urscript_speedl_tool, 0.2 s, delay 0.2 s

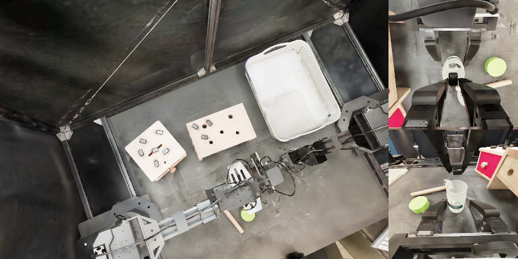R 160 1021 -21, -88 25 -40, -42 0 91, 46. L 151 938 -25, 11 99 5, 41 0 -91, 14. Camera 1058, 0 99 17, 100 0 0

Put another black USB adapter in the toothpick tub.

speedl(in_tool([0.000, 0.000, 0.000, 0.00, 0.00, 0.00]), a=5) # right
rq_move(252) # right
speedl(in_tool([-0.007, -0.003, 0.051, 0.01, -0.01, 0.00]), a=5) # left
rq_move(255) # left
